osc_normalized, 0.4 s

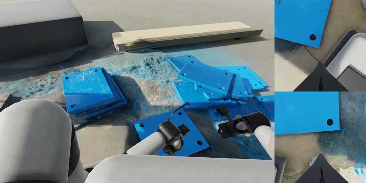R 417 -382 353, 31 8 -95, 29 -96 1, 0. L 325 -98 352, 17 -21 -96, -81 -59 -1, 0. Base. Camera 61 60 1004, 69 0 -72, 3 -100 3

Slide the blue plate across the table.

[-0.027, -0.014, 0.000, 0.006, 0.027, 0.015, 1.00, -0.027, -0.054, 0.000, 0.009, 0.015, -0.024, 1.00, 0.000, 0.000, 0.000]
